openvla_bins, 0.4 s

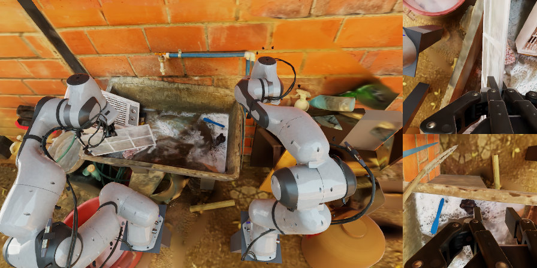R 245 -105 1116, -2 52 85, -4 85 -52, 38. L -399 -2 986, -1 51 86, -20 -84 50, 5. Camera 1240, 2 -51 -86

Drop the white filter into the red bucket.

128 128 128 128 128 128 108 95 143 119 128 118 112 0
